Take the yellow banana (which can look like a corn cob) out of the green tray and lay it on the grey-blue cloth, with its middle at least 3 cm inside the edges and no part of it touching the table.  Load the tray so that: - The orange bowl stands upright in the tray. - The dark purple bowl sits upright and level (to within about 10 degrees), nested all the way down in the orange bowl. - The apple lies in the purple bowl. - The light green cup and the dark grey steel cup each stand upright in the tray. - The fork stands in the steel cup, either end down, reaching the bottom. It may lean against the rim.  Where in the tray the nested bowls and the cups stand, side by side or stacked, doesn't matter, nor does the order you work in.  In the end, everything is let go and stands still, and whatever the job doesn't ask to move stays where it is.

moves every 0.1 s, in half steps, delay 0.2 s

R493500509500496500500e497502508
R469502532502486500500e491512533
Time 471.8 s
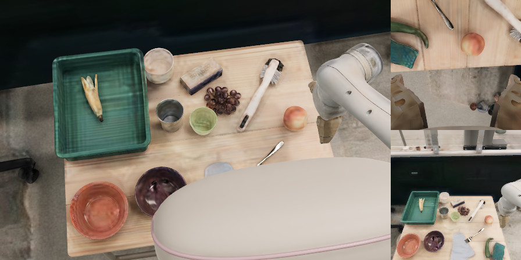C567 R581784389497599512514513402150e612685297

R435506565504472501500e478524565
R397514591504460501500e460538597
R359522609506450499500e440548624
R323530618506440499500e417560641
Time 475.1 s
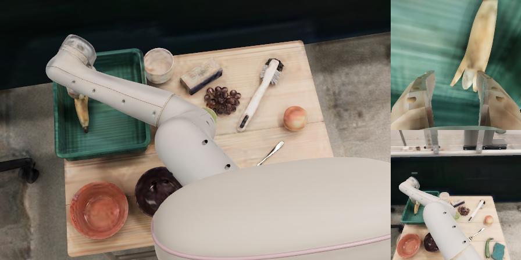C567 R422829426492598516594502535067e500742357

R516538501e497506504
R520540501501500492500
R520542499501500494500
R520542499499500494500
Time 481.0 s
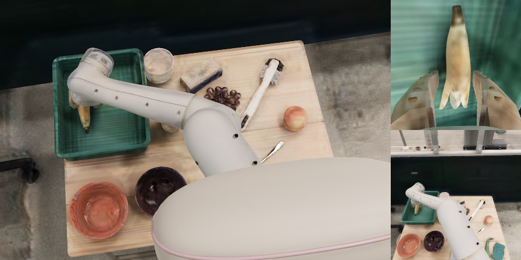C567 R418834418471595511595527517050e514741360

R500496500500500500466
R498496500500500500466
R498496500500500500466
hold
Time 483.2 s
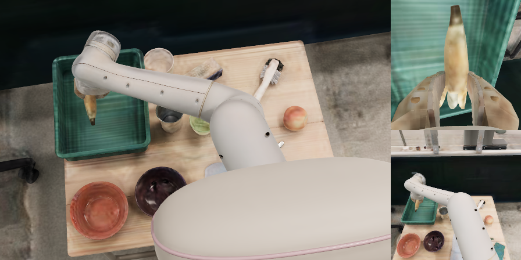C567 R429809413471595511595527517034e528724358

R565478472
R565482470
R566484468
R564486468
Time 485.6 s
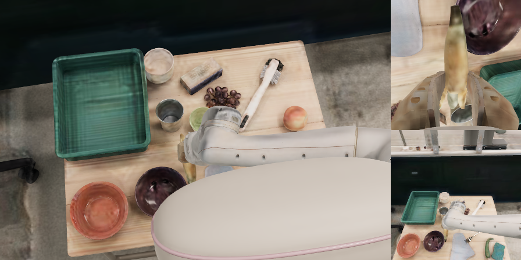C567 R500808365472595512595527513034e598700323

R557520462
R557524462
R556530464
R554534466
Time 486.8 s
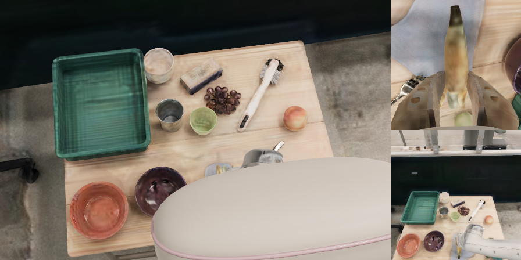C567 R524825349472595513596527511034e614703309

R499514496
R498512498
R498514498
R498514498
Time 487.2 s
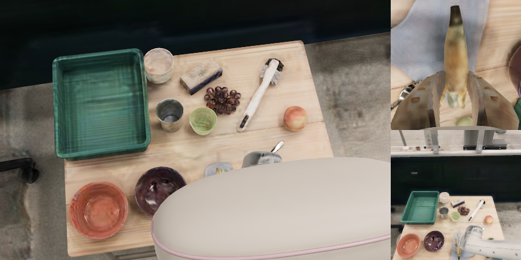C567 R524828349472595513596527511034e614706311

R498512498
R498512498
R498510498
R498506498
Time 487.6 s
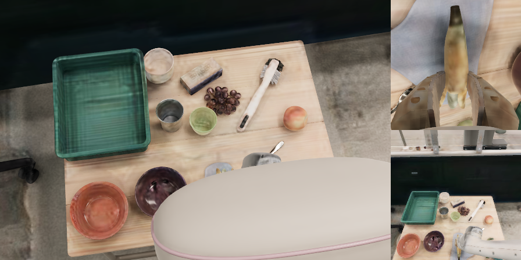C567 R524831349472595513596527511034e614707312

R498502498
hold
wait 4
R500500500500500502522
R500500500500500502522
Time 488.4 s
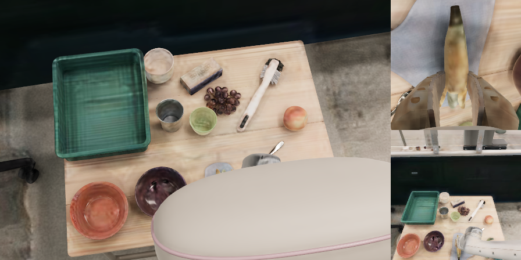C567 R524831348472595513596527511034e614708313

R502500500500502500518
hold
hold
hold
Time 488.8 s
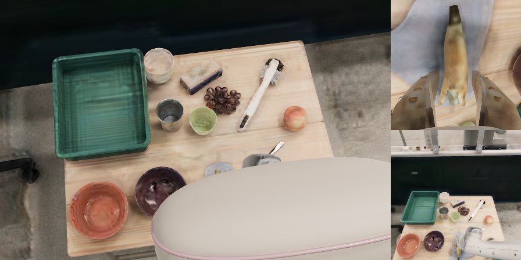C567 R524832348471595513596527511054e615708312

hold
R507480497
R511460494
R513442494
R509434491
R486442488502508502500
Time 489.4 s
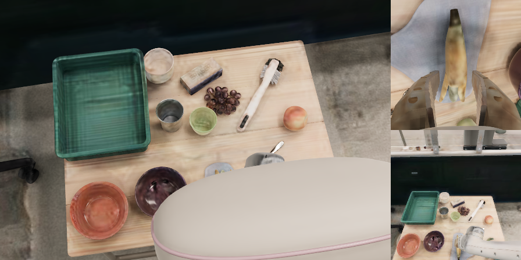C567 R525827347471595512596528511054e615704309

R462452484499514504500
R445464479499514506500
R436472480499512506500
R432480479499510506500
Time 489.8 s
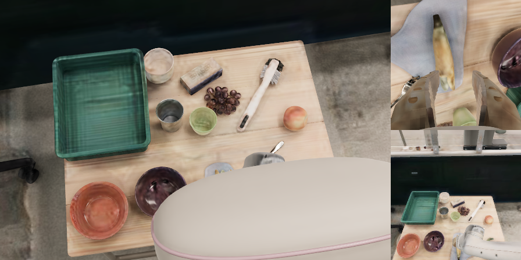C567 R520816344470594514595530503054e614698304

R430482479499512506500
R429486477499512508500
R427488476499510508500
R429492475497510506500
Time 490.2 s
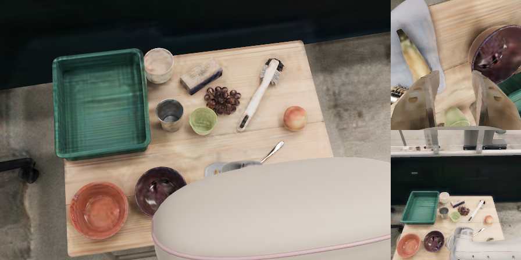C567 R506812339467593517593535490054e608698310

R427494474497510508500
R427496474497510508500
R427496474497512508500
R425498474497510508500
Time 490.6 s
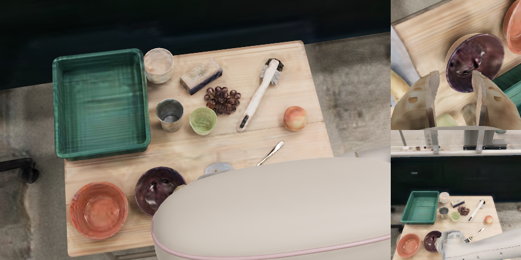C567 R494810336465592519590539481054e602702319

R425500472497510508500
R427502472497510508500
R425504472497510508500
R425508472497510508500
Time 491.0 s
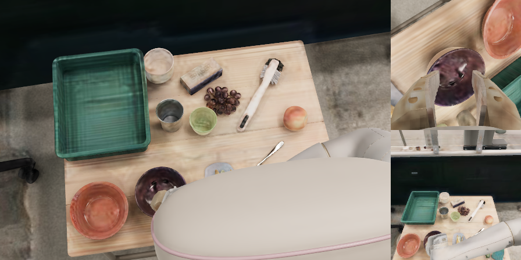C567 R480810332462590521585543471054e591707331

R429510473495508507500
R452506480497504506500
R462508484497504504500
R463512488497506504500
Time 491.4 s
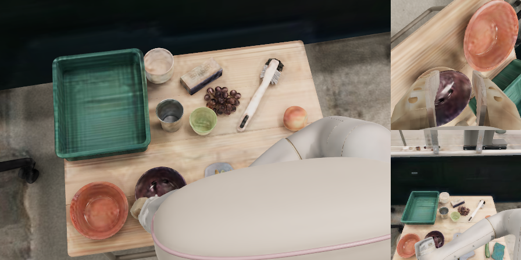C567 R468812328459589522581546463054e579714342

R462514486497504504500
R471512489498504502500
R483506493
R488508496
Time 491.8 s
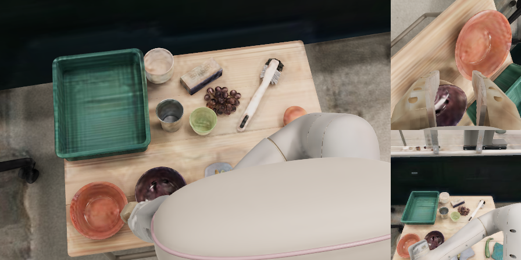C567 R461814325458588523578548459054e571718346

R490512498500502502500
R490514498
R492512497
R492510497
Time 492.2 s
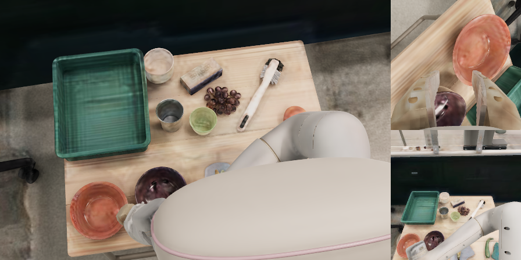C567 R459816325457588523577548458054e568721349

R492508499500502500500
R492508499
R492508499
R496506499
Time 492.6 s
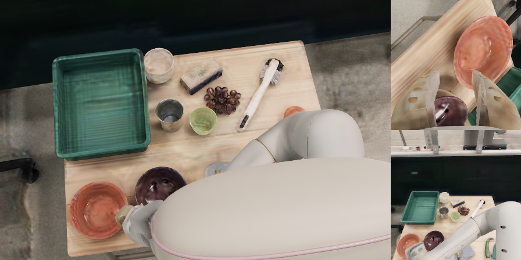C567 R458817324457588523577548458054e566723350

hold
hold
hold
R489520506500502502491
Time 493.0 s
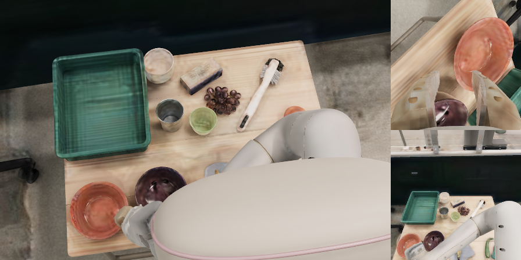C567 R457818324457588523577548458054e564724351

R480538511500502502491
R479546507498500500495
R479538505
R483530503
R491518503
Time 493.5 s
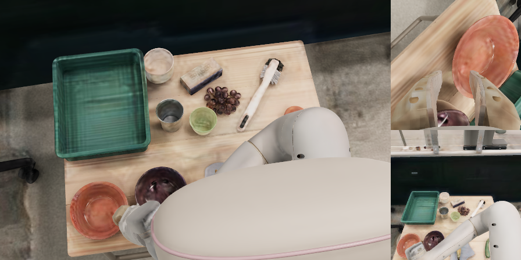C567 R454825326457587524576549457046e561729353

R494514501
R491514503
R491514503
R491512503
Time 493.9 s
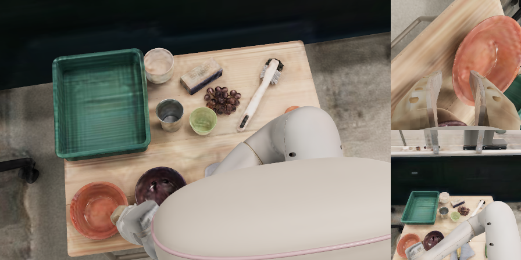C567 R452829327457587524576549457046e558733355

R494510501
R494510501
R494510501
R494510501
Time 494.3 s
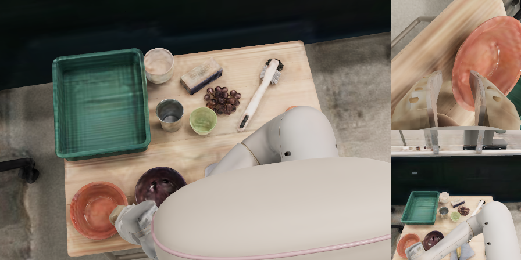C567 R451831328457587523576549457046e557734356

R496506501
R498502502
hold
hold
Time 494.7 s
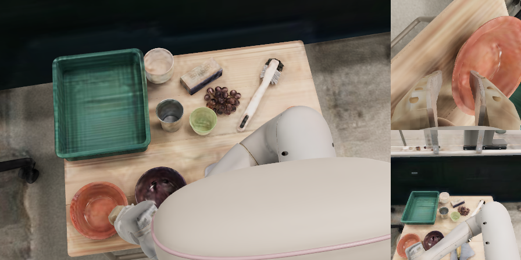C567 R450833328457587523576549457046e556736356

hold
R498500500500500500460
R498500500500500500460
R498500500500500500468
R500500500500500500487
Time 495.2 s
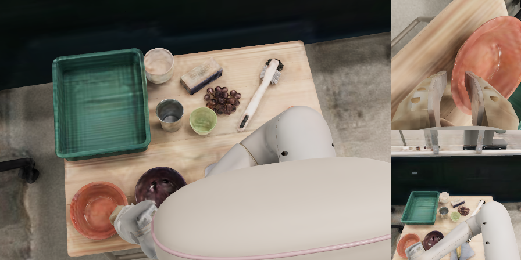C567 R450833328457587523576549457022e556736356

R500500500500500500488
R500500500500500500488
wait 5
R500484500
R500466500
R500444502
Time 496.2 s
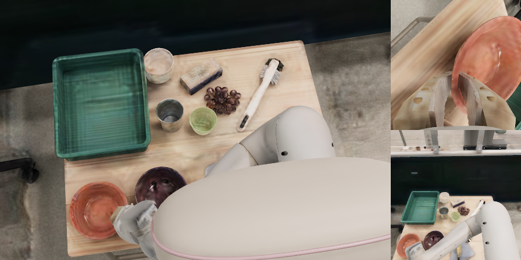C567 R450832328457587523576549457012e556735356

R499432504
R498428512
R499428520502504500490
R498432538502508500490
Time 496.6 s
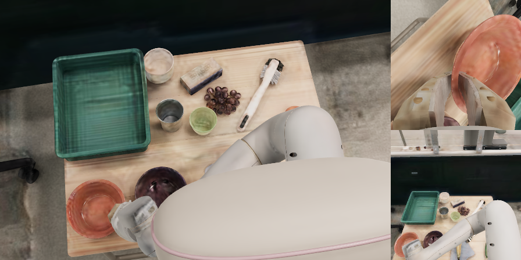C567 R450821328458588522576548457012e559728353

R495440548502508502490
R495452560502512502490
R494460564502512500490
R496470566502512500490
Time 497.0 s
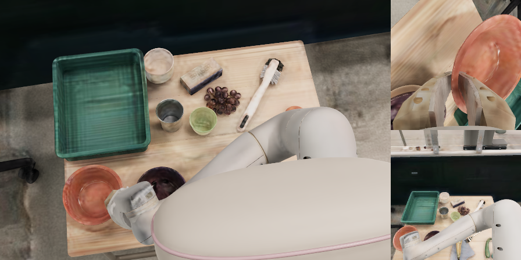C567 R449811335459588525574548453012e562722351

R497476570502512500490
R497482570500514500490
R497484572500514500490
R495490570502512500490
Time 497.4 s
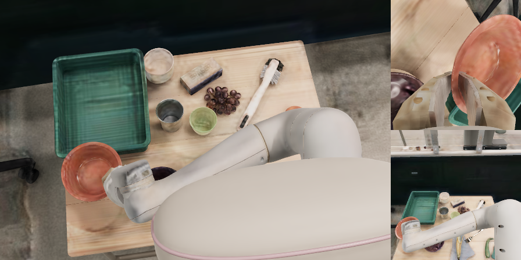C567 R448805349461587529570549448012e564719350

R493492570502512502490
R493496568502512502490
R493500568502512500490
R491502567502512500490
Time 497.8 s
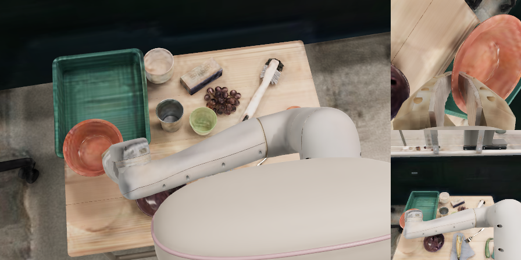C567 R447803363463587533565550442012e564720350

R491504567500512502490
R491508567500512502490
R491510567502512502490
R492512566502510502490
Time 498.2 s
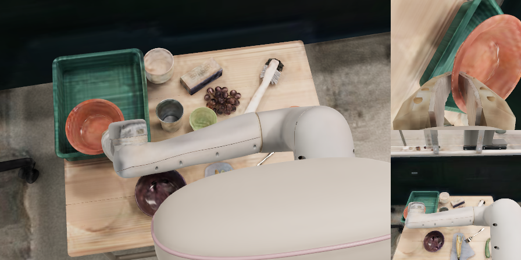C567 R446804378466586537559550437012e562722352

R492514566502510500490
R492518566502512500490
R490520563502510502490
R490526561502510502490
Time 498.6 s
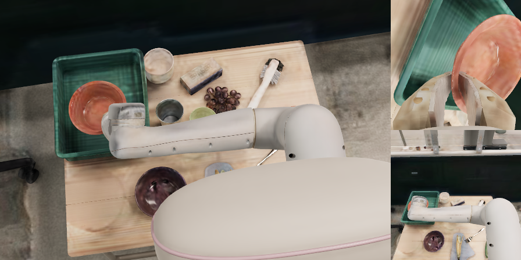C567 R445807392468586541553552433012e558725354

R492530562502512502490
R491536555502510502490
R492540553502508502490
R493548541500506502490
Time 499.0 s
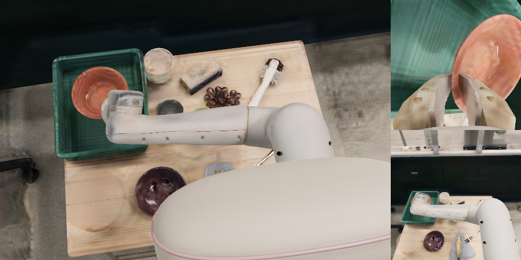C567 R443813407470584545546554429012e553731356

R495548530500506500490
R497538518
R495530507
R495528503
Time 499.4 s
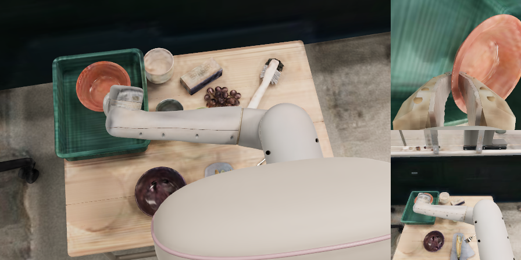C567 R442822414472584546543554427012e550736358

R498526502
R498522500
R500512502
R498510502
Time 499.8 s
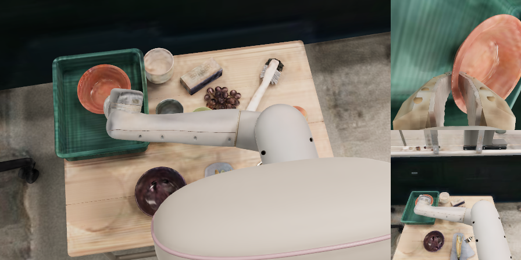C567 R442828414472584546543554428012e549739359

R498508502
R498510500
R500508500
R500508500
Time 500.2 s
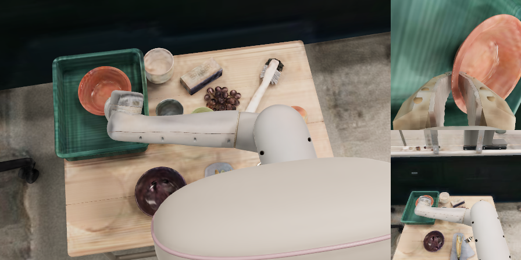C567 R442830414472584546543554428012e549741359

R498508502
R498506502
hold
hold
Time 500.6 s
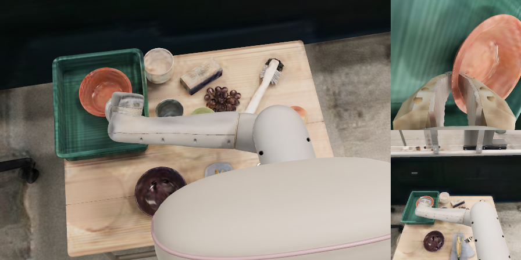C567 R442832414472584546543554427012e548742359

R498496502
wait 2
R500498500500500502529
R500498500500500502529
R502500500500500500522
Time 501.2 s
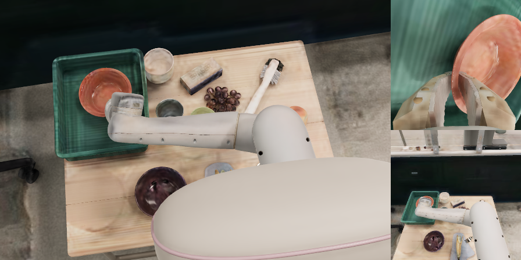C567 R442832414472584546543554428014e548742359

R502500500500500500505
hold
hold
hold
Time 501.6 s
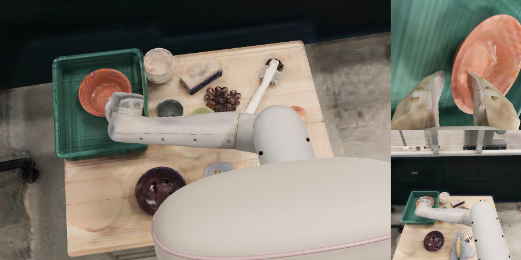C567 R442832414471584546542554428039e549742359

R506482489
R511466480
R516450474
R518444473
R518442473
R517442470499498496500
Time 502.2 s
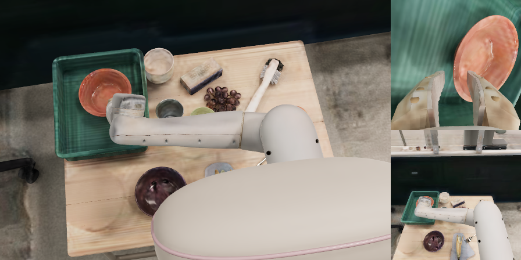C567 R445823409471584546542554428039e553736358

R518450460496494489500
R518456452494490485500
R519468444491486480500
R517474442489484478500
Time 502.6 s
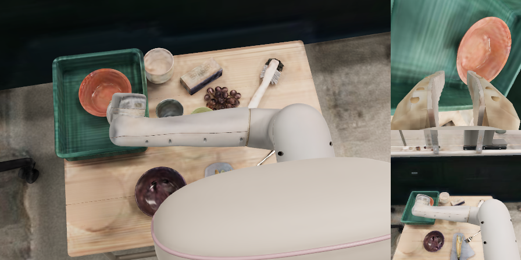C567 R448815402475587543547550427039e555730356

R514480439485482477500
R510482435483480477500
R510488437483480477500
R508492438483478477500e464460496
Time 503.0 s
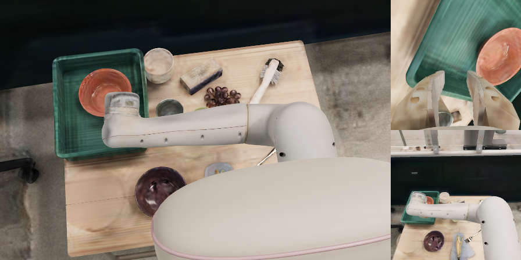C567 R454810388487594530565531431039e553722354

R508496438483478477500e460456496
R511494443485478477500
R511500441481478477500
R511506443479478478500e456470497
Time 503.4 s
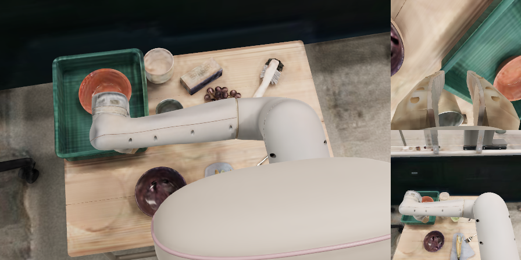C567 R456809377498598518577513438039e548717354

R507510442479478480500e454466497
R510504449483478481500
R503504468490488488500
R504510474489490490500e468478495
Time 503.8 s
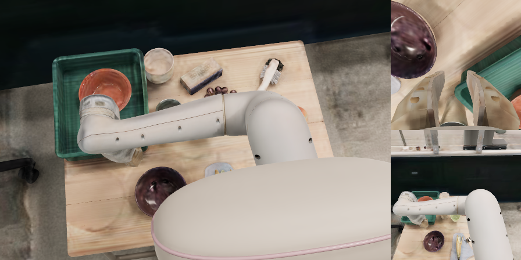C567 R460810363513599503587489453039e540712353

R507514469485488490500e464472494
R504508472489488490500
R502508476491490493500
R503512482493494495500e473480494
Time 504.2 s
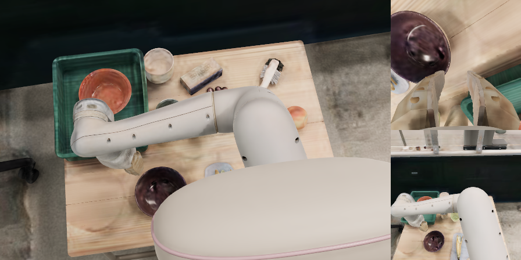C567 R461812359519598496589481459039e535709353

R502514486495496495500e471470491
R501506494499494496500
R497506491498496498500
R502508490496498497500e479482493
